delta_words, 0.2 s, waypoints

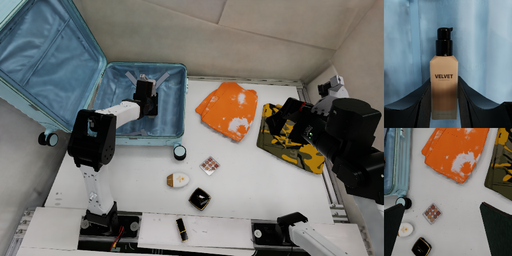R 268 479 327, -14 45 88, 95 31 -1, 95. L -179 790 605, 4 71 70, 100 0 -5, 28. Camera 840, 1 84 54, 100 -2 0

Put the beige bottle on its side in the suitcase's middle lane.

R right 0 tipaway 0 L left 1 down 9 near 6 tipnear 2 close 16
